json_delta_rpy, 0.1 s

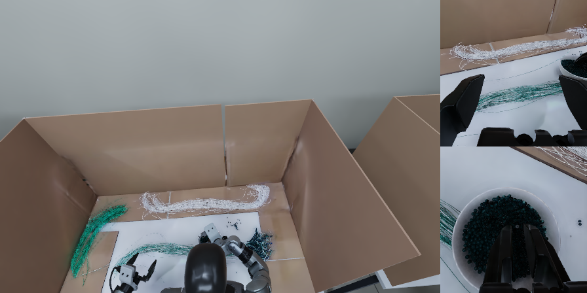R 277 21 57, 54 33 -77, 52 -85 0, 12. L 156 288 179, 91 -33 -26, -33 -94 4, 82. Camera -67 -36 1089, 68 0 -73, -2 -100 -2

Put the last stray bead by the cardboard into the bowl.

{"right": {"position": {"x": 0.6, "y": -0.8, "z": 5.6}, "rotation": {"roll": -0.1, "pitch": 0.0, "yaw": -0.1}}}
